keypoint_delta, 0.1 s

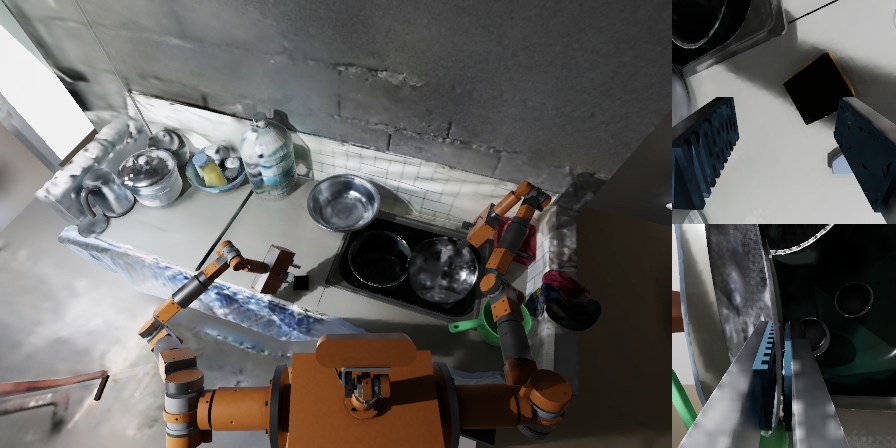R 419 1152 673, -46 87 -18, 45 40 79, 4. L -182 1221 605, 44 85 30, -45 50 -74, 52. Camera 1493, -2 83 56, 100 2 0

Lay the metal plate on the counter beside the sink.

R455481497483489505483489493 L505502484536482524532466500
